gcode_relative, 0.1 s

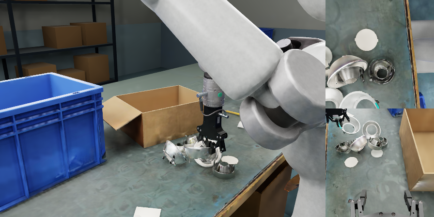R 421 -283 169, 12 83 -55, 99 -14 0, 69. L 279 64 99, -1 0 -100, -100 -1 1, 5. Camera -195 628 479, 73 -60 -33, -63 -77 0

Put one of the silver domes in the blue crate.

T2 G91 G1 X-0.3 Y0.7 Z-1.0 A0.0 B0.1 C0.1 S0.0
